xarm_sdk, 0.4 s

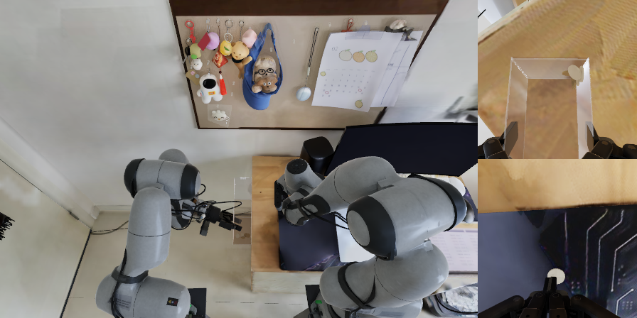R 368 -215 38, -2 -16 -99, 100 -9 -1, 2. L 351 40 -73, -30 -91 -29, 69 1 -72, 81. Camera -116 24 1159, 56 1 -83, -2 -100 -3
right.set_servo_cartesian([367.9, -215.4, 38.3, -179.4, 9.4, 84.8])
right.set_gripper_position(22)
left.set_servo_cartesian([351.2, 39.6, -73.0, -112.0, 38.7, 147.8])
left.set_gripper_position(772)

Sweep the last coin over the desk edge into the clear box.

right.set_servo_cartesian([365.1, -218.8, 39.8, -178.9, 10.0, 84.6])
left.set_servo_cartesian([351.1, 39.5, -73.1, -112.0, 38.7, 147.8])
left.set_gripper_position(397)
